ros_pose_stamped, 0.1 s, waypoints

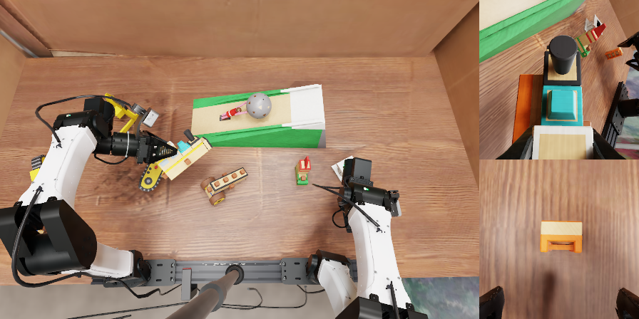R 161 -369 85, 1 -45 -89, -100 -3 1, 71. L 311 145 190, 7 -87 -49, -53 -45 72, 31. Camera 53 -33 850, 33 0 -95, -1 -100 0
right_pose: {position: {x: 0.1613, y: -0.3685, z: 0.0849}, orientation: {x: 0.700, y: -0.675, z: 0.165, w: 0.165}}
right_gripper: {position: 0.0708}
left_pose: {position: {x: 0.3106, y: 0.1449, z: 0.1895}, orientation: {x: 0.834, y: -0.223, z: 0.171, w: 0.475}}
left_gripper: {position: 0.0312}

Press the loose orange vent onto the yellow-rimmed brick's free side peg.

right_pose: {position: {x: 0.1633, y: -0.3766, z: 0.0869}, orientation: {x: 0.688, y: -0.679, z: 0.191, w: 0.173}}
right_gripper: {position: 0.0715}
left_pose: {position: {x: 0.3108, y: 0.1452, z: 0.1889}, orientation: {x: 0.834, y: -0.224, z: 0.171, w: 0.474}}
left_gripper: {position: 0.0000}
